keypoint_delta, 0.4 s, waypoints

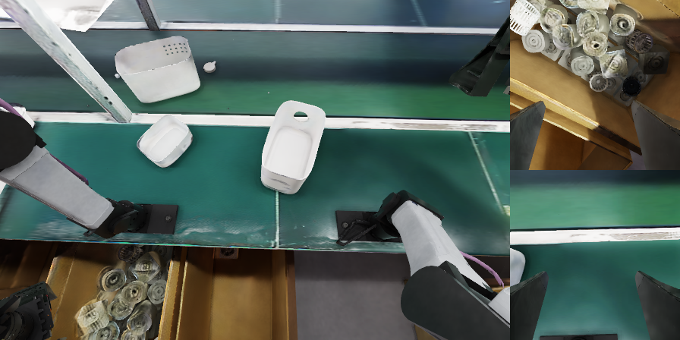R 359 253 262, 5 55 84, 100 0 -6, 87. L -445 545 -124, -43 87 -24, -52 -3 85, 87. Camera 558, -1 92 39, 100 1 0

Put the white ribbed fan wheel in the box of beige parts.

R500500500 L499492495496499500498495491
